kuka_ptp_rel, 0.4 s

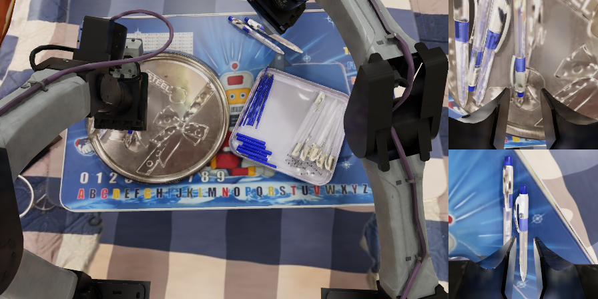R joints 17 149 136 -54 -18 -37, 538 -57 36, 27 41 -87, 84 -54 1, 21. L joints -7 100 57 -30 0 -5, 320 204 25, 30 -4 -95, -4 -100 3, 37. Camera 53 8 733, 30 3 -95, 4 -100 -2

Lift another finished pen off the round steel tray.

R: PTP_REL {A1 0.02, A2 2.38, A3 0.57, A4 -0.33, A5 -0.02, A6 0.03}
R: GRIP(21.0)
L: PTP_REL {A1 -0.39, A2 0.34, A3 -0.09, A4 0.03, A5 1.44, A6 -0.04}
L: GRIP(36.6)
